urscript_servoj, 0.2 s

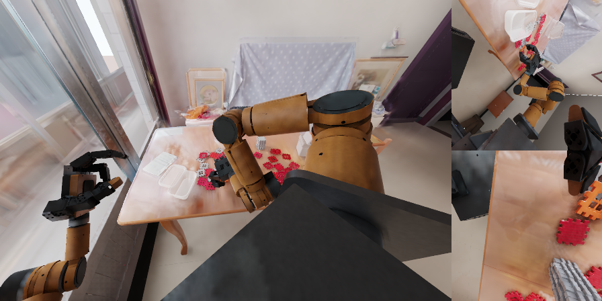R joints -20 97 108 105 52 -114 2, 486 -348 25, -9 -5 -99, -56 83 1, 69, tips -94 -70 152, -117 -142 153, -93 -160 152, -38 -90 41, -19 -109 34. L joints -90 -103 -95 93 21 43 89, 523 40 329, -39 -92 2, 92 -39 10, 69, tips -93 70 152, -117 143 154, -92 160 151, -37 91 42, -18 109 35. Torso joints 477. Base. Head -38 42. Camera 79 -39 686, 59 -46 -66, -61 -79 0
servoj([-0.3490, 1.6964, 1.8794, 1.8307, 0.9106, -1.9839, 0.0404]) # right
rq_move(137) # right
set_thumb([-0.094, -0.070, 0.152]) # right
set_index([-0.117, -0.142, 0.153]) # right
set_middle([-0.093, -0.160, 0.152]) # right
set_ring([-0.038, -0.090, 0.041]) # right
set_little([-0.019, -0.109, 0.034]) # right
servoj([-1.5706, -1.7927, -1.6583, 1.6168, 0.3672, 0.7431, 1.5517]) # left
rq_move(138) # left
set_thumb([-0.093, 0.070, 0.152]) # left
set_index([-0.117, 0.143, 0.154]) # left
set_middle([-0.092, 0.160, 0.151]) # left
set_ring([-0.037, 0.091, 0.042]) # left
set_little([-0.018, 0.109, 0.035]) # left
set_torso([0.477])
set_base([0.000, 0.000, 0.0000])
set_head([-0.6625, 0.7335])

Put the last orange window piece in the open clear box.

servoj([-0.3493, 1.6868, 1.8743, 1.8291, 0.8960, -1.9723, 0.0418]) # right
rq_move(139) # right
set_index([-0.118, -0.143, 0.153]) # right
set_ring([-0.038, -0.091, 0.042]) # right
rq_move(140) # left
set_index([-0.118, 0.143, 0.154]) # left
set_base([0.000, 0.000, 0.0001])
set_head([-0.6615, 0.7331])
